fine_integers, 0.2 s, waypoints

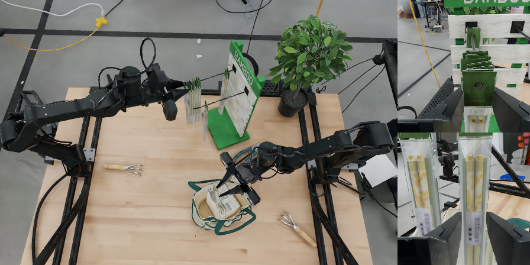R -108 -63 189, -55 83 -13, 83 55 -1, 21. L 192 58 314, 39 -89 -23, -92 -40 1, 23. Camera -292 1 1032, 42 1 -91, 3 -100 0
-10832,-6301,18942,-8328,-15405,-7233,2110,19166,5810,31408,17034,-11118,13495,2280

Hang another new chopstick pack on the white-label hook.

-10813,-6323,18958,-8350,-15430,-7210,1276,19582,4995,31123,17005,-11100,13503,1570
